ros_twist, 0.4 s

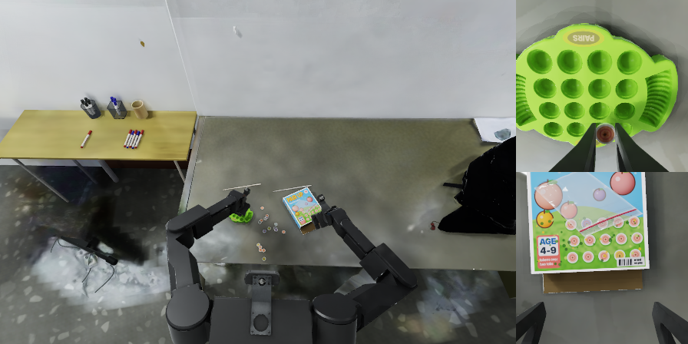R 483 -269 112, 38 19 -90, 43 -90 -1, 85. L 526 132 42, -1 1 -100, -42 -91 0, 15. Camera -82 -12 1330, 56 4 -83, 4 -100 -2

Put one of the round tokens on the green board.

right_twist: {linear: {x: 0.000, y: 0.000, z: 0.000}, angular: {x: 0.00, y: 0.00, z: 0.00}}
right_gripper: {position: 0.086}
left_twist: {linear: {x: 0.001, y: 0.000, z: 0.000}, angular: {x: 0.00, y: 0.00, z: 0.00}}
left_gripper: {position: 0.000}
